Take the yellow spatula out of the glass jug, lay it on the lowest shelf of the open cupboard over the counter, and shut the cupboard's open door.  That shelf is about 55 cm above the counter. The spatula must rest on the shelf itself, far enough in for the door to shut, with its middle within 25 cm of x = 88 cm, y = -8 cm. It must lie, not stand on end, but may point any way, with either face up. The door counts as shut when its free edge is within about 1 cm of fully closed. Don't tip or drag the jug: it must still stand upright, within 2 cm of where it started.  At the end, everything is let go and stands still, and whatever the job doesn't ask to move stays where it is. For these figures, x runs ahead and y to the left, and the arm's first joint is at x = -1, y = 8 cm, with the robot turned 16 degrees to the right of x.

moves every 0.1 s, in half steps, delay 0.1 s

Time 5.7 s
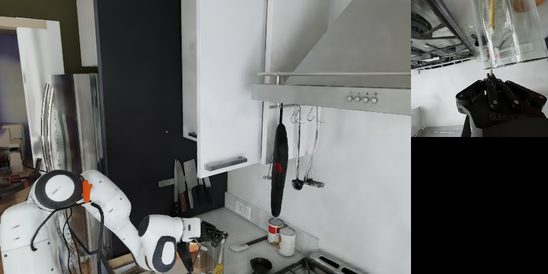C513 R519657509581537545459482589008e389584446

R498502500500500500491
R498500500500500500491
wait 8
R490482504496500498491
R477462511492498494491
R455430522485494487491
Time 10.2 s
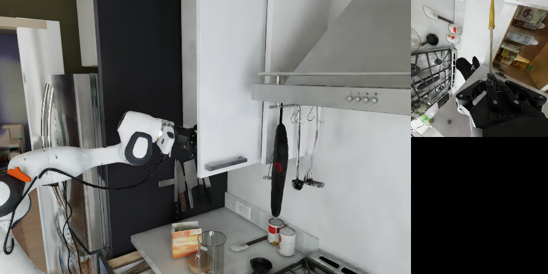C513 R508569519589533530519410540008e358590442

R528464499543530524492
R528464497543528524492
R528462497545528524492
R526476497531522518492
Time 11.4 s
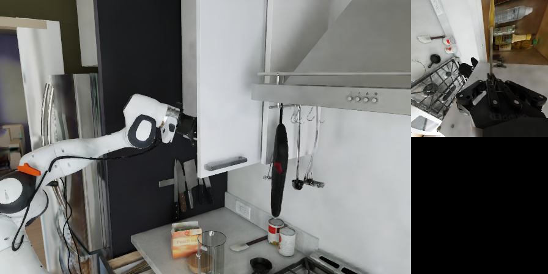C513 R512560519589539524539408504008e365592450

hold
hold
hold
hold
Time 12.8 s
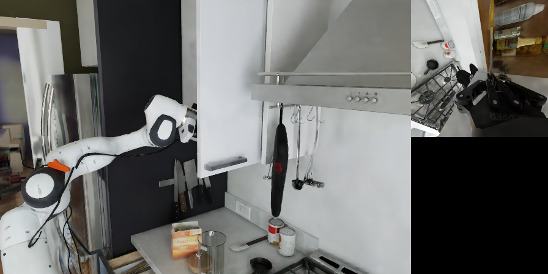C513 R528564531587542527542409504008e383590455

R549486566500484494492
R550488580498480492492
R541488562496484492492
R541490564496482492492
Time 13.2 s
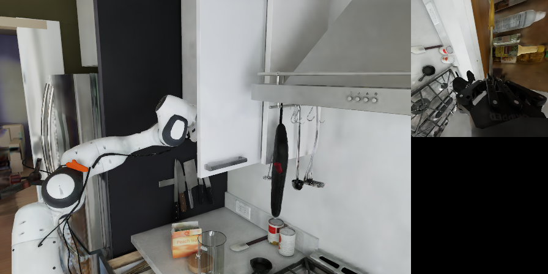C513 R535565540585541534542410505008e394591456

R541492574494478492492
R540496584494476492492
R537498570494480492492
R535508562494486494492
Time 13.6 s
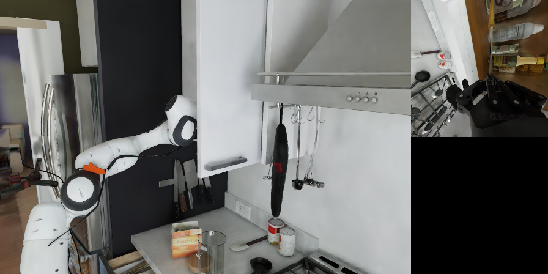C513 R541564550581540542541409508008e405594458

R531518556492490494492
R527524555490492494492
R526526549490492494492
R524526543492494494492
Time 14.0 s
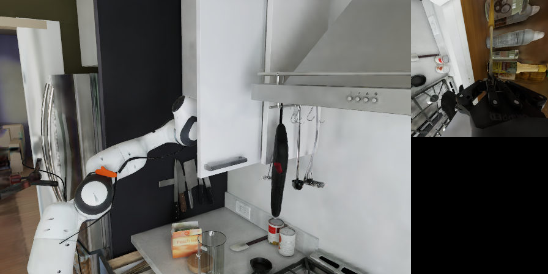C513 R544564556579540547540409511008e413597460

R520522537492494494492
R518520533492496494492
R517520531492496494492
R517520531492496494492
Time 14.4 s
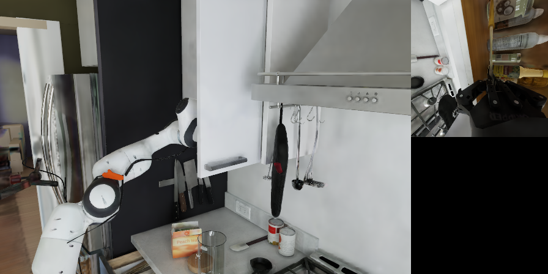C513 R546566559578540549539409512008e418601461

R517520531492496494492
R515518525492496494492
R513516521494498494492
R509516516494498494514
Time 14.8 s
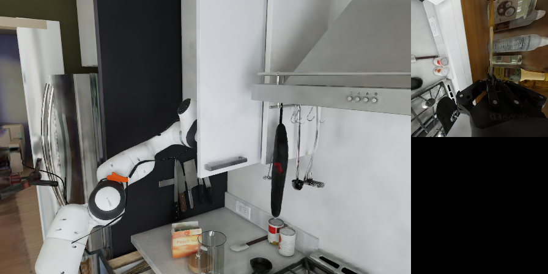C513 R548567562577540550539409513008e422603462

R507516516494498496511
R505514514494498496510
R505516514494498496500
R507516512494500496500
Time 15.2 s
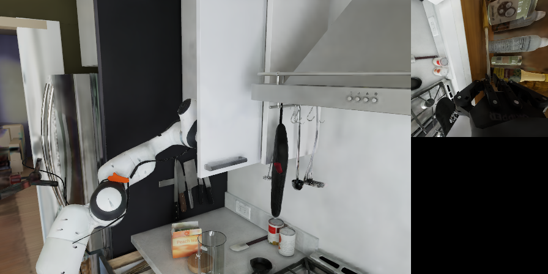C513 R548567562577540550538409514019e423604462

R506512508
R504504504
hold
R500496498
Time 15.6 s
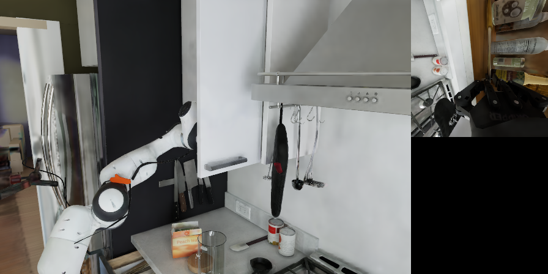C513 R548569564578540549537408516018e424606463

R500496496
R500496496
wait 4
R500500490492500498500
R501502482484500495500
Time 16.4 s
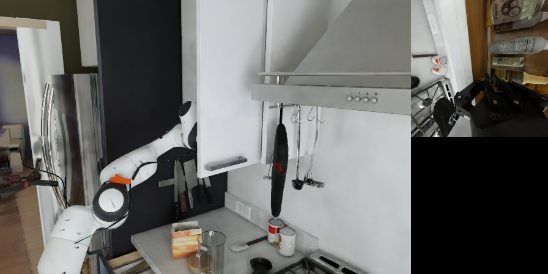C513 R549568563578539549536408516018e424606463

R504502468468500490500
R506502456457500488500
R481494443465504488500
R476494453476504491500
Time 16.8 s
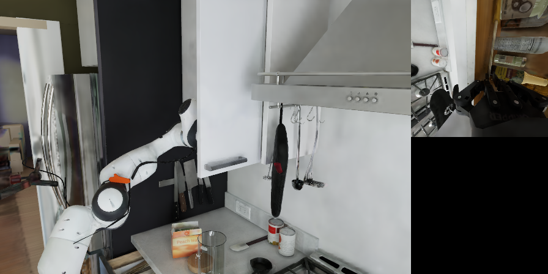C513 R550568559580542543531410529018e423605462

R451496442486504495500
R423496426498504498500
R433508433
R418524424508502506500
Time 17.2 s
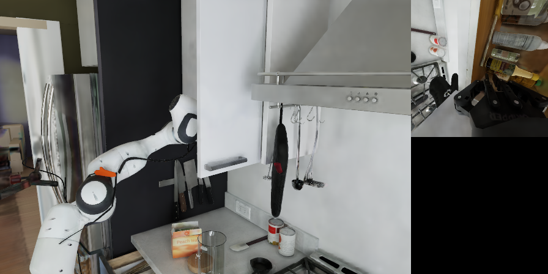C513 R543561552585538537526409534018e411599462

R443542439506502508500
R433546431508500508500
R452552448508500508500
R433550435510500508500
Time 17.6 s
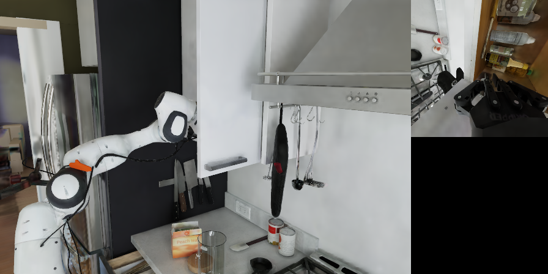C513 R532557542586536537526408530018e394590455

R420552418510496508500
R403552401510494506500
R395560393510488508493
R395570389508486508493
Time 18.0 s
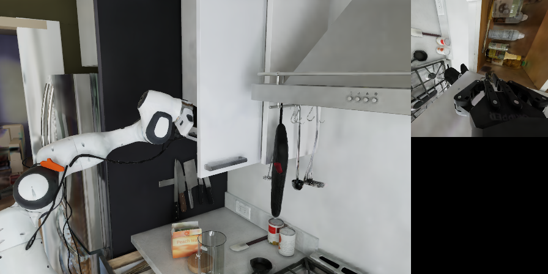C513 R519553529585534540526406524017e377586445

R395574385506488506492
R393574385504490504500
R391576383504490504494
R389578383502490504500
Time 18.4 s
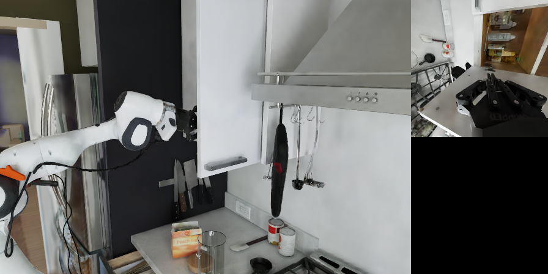C513 R503551512582531548525405519008e360585430

R393580383502490506494
R397586385500490508500
R423590392500486510495
R447592397497484512500
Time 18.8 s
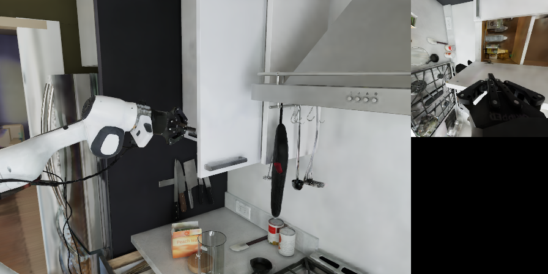C513 R485549491580526554522403514001e343591415

R496594406497480512500
R534594416495476514500
R565592433493474516500
R582590450493474516500
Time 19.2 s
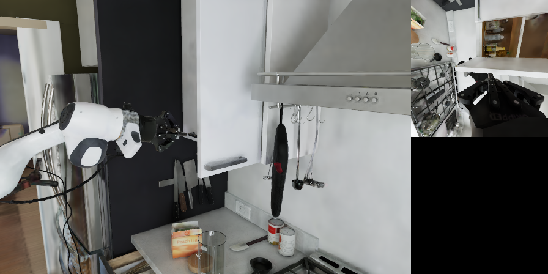C513 R483549474576524560521403512000e338595404

R591584490493476514500
R595580525491478514500
R595574573489482512500
R595568605489484512500
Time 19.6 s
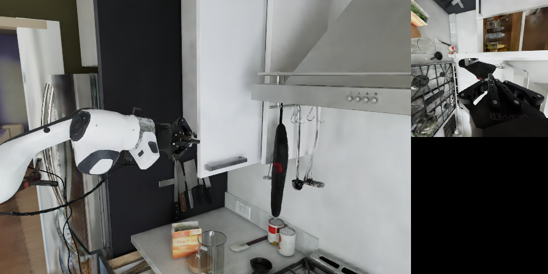C513 R493552464571525566522403512000e345590396

R592564619490488510500
R588562620492492508500
R573562606492494508500
R558564591492494508500
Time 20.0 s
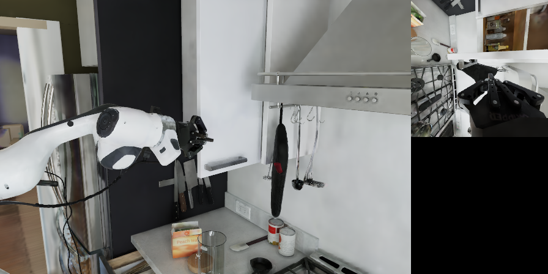C513 R503553473568526568524404513000e356584398

R539562572492494506500
R525562559492494506500
R517564553492494506500
R514566551492494506500
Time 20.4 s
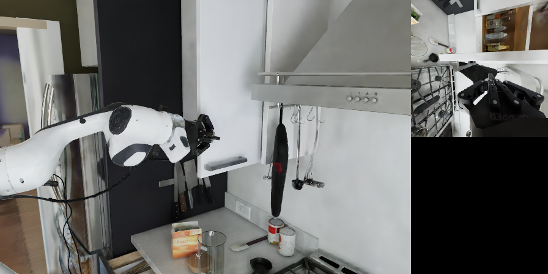C513 R508552477568526568524404514000e361581400

R514568551492494508500
R514570551492494508500
R514564543492496506500
R511546527494498504500
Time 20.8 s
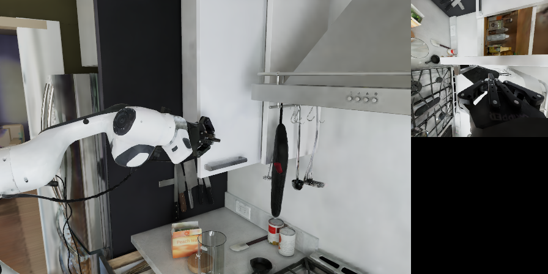C513 R509556481566529569525404515000e362581400

R504526508
R496506498
R492498492
R492496492
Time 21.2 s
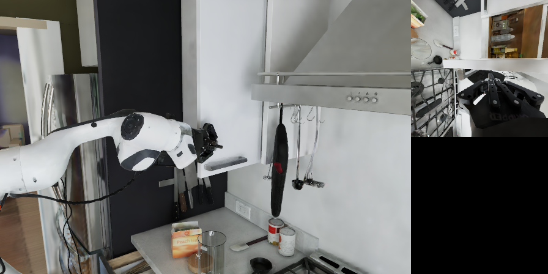C513 R510561484565531569527405517000e365580401

R494498494
R496500494
R498502496
R500502496
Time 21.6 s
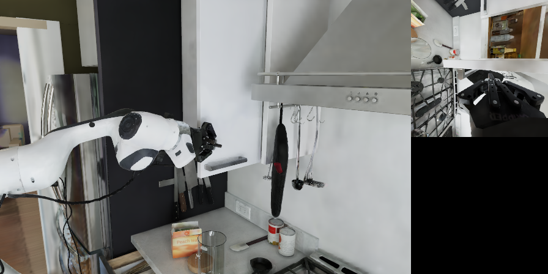C513 R509560483566531569526405518000e364580400

R500502496
hold
hold
hold
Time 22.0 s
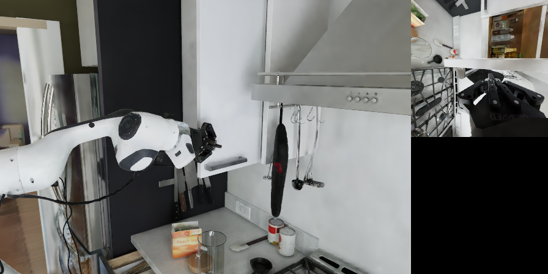C513 R510560483566531569526405518000e364580400

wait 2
R495500514
R493500528
R480500541
R467500553
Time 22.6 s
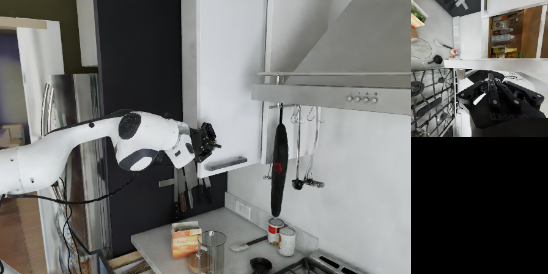C513 R509561484565531569526405518000e363580401

R459498566
R452498574
R446498592
R445498601
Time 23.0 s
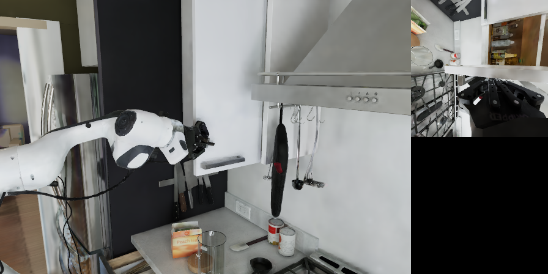C513 R503560494564532570527405518000e362581402

R453500608
R465500610
R481498613
R494494618
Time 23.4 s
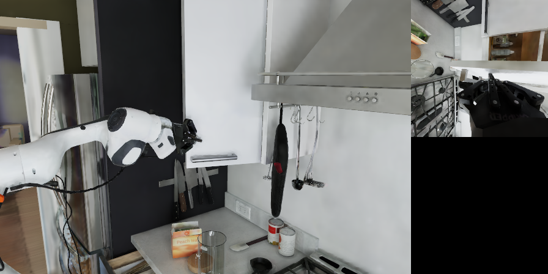C513 R493562510564532570526405519000e360581406

R510488623
R520486627
R534484630
R542482632
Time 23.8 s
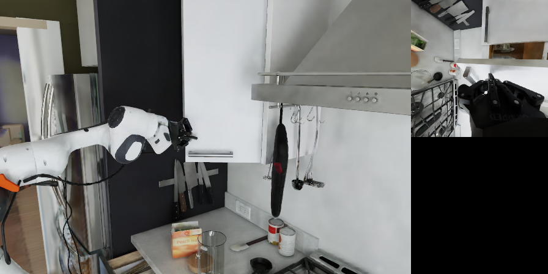C513 R489563527565533568526406520000e363580414

R552480631
R560476631506500500500
R570474627508498500500
R576470624510498500500
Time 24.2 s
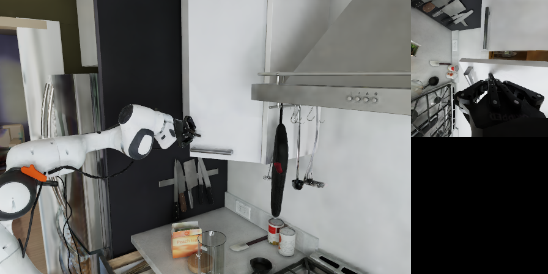C513 R493564546567534566526406522000e374579425

R575470608510496502500
R562458575514496503500
R550448548516494503500
R539442532516494503500
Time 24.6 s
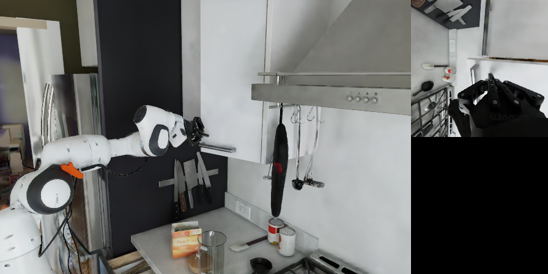C513 R503567563567534566526406523000e391579433

R529448523512496503500e541510522
R535454528510498500500e517520553
R542462540506500500500
R548474544
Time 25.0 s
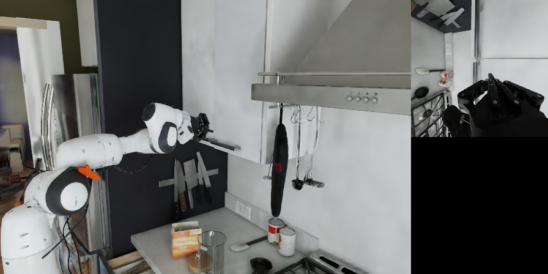C513 R507563566564532569527406519000e398580435

R550482546
R544482540500504496500
R538476534
R529470525
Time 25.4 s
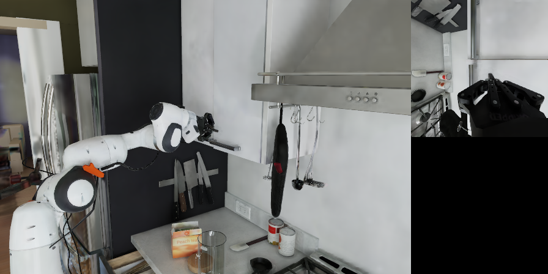C513 R513565572565533568528406518000e400585445

R523466519
R517464515
R515464513
R514464511
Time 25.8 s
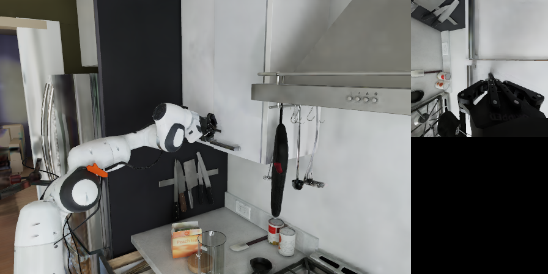C513 R515565574566533568528406519000e401587449

R512466511
R510466508
R506466508
R506466506
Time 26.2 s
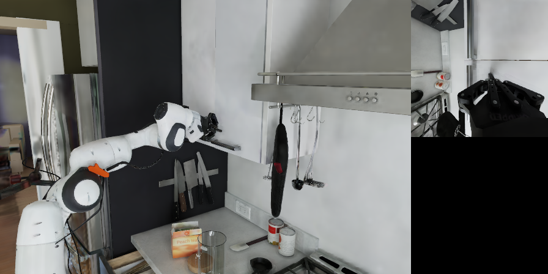C513 R516565575566533568528406519000e402588451

R508466506502498494500
R508468504502498496500
R508468504
R508468504
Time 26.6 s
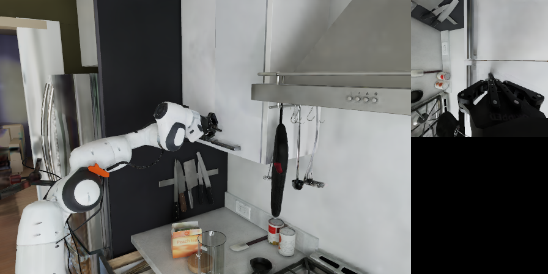C513 R516565575565534568528406519000e402588451

R508468504504498494500
R494466492504500494500
R481464477504500494500
R454462450504500494500
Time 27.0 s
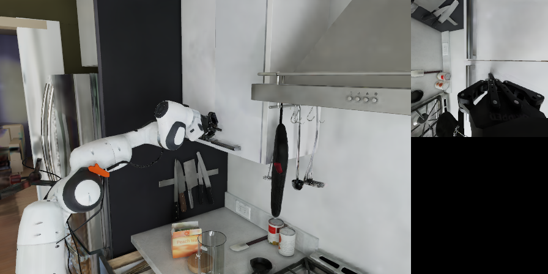C513 R516563575565534568528406520000e402587450

R431460433504500496500
R433482437506496502500
R441496445506492508540
R458522456505492512540
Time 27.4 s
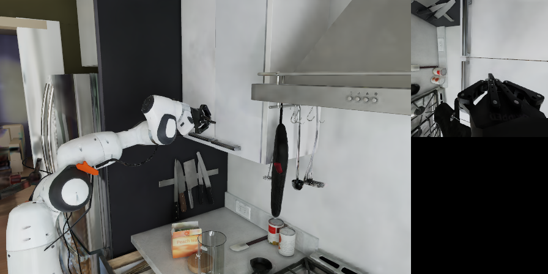C513 R508554567570529566521404519001e397583442

R470536465505492512540e487476433
R461548468503490514540e456484458
R461544470502492510540
R450528458502496506540
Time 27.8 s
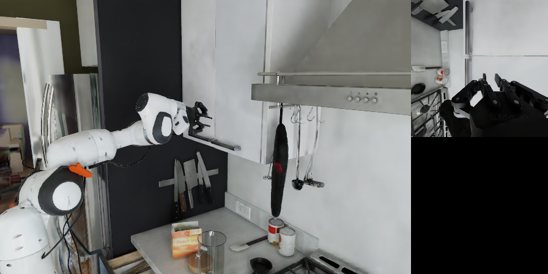C513 R503553560567530568525405518036e394579432

R445520443500500502540
R455524446498502502538
R470536453498502502529
R489550469496502504520
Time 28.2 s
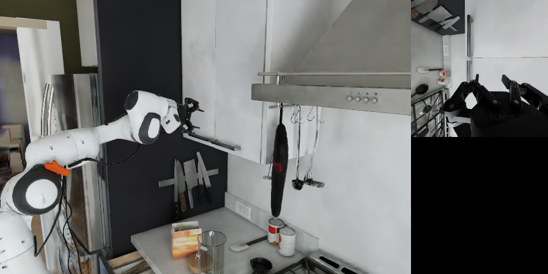C513 R494549555566528570524404516073e383578429

R505560482494502506510
R514562491494500508500
R516560497496500508500
R516556499496498508500
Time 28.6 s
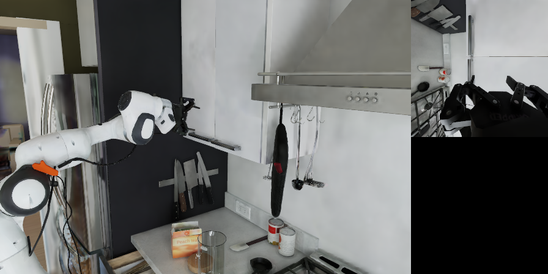C513 R492549552567528569523404516088e378579428

R514554499496498508500
R512544501498498506500
R508528504
R504512506
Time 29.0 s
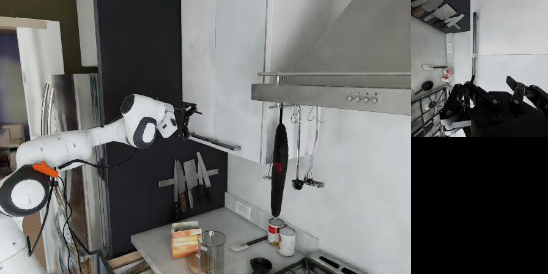C513 R493555551567531568526405518088e377579428

R502502506
R500496504
R500494502
R500496500
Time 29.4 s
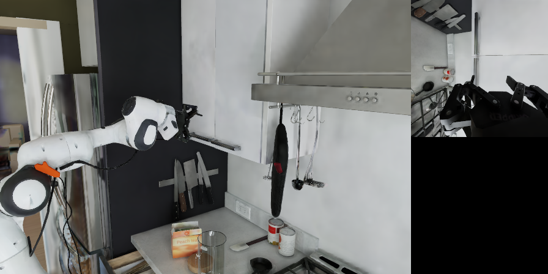C513 R494556551566531569526405518088e378578428

R500496500
hold
hold
hold
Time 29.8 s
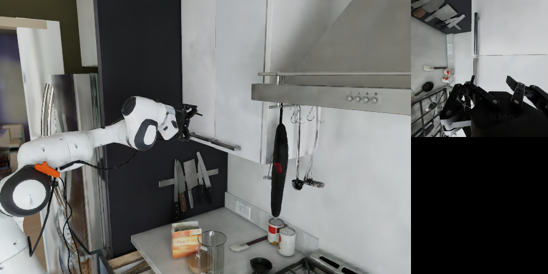C513 R494556551566531569526405518088e378578428

hold
hold
hold
hold
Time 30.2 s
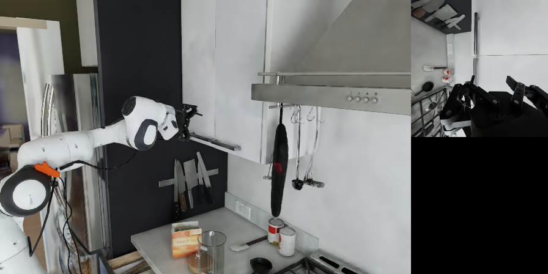C513 R494556551566531569526405518088e378578428

hold
hold
hold
hold
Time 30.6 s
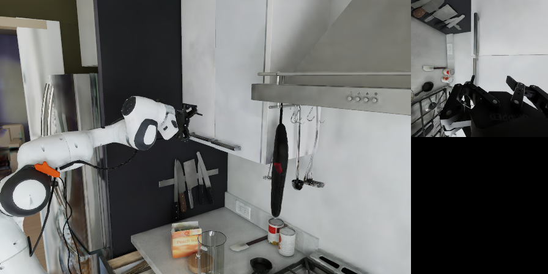C513 R493555551566530569526405518088e378578428

done
